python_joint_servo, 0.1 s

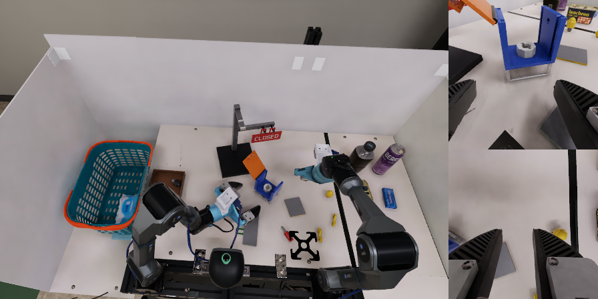R joints 6 84 -59 -6 50 14, 332 -267 110, 34 -4 -94, -6 -100 3, 37. L joints -46 110 -24 10 -61 -2, 277 -31 40, 57 -75 -34, -80 -60 0, 96. Camera -142 44 952, 57 2 -82, 6 -100 1
right.servo_j([0.103, 1.472, -1.026, -0.106, 0.873, 0.251])
right.gripper.move(0.037)
left.servo_j([-0.801, 1.920, -0.421, 0.169, -1.063, -0.034])
left.gripper.move(0.096)

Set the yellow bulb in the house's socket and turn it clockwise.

right.servo_j([-0.033, 1.500, -0.985, -0.060, 0.840, 0.173])
right.gripper.move(0.038)
left.gripper.move(0.097)
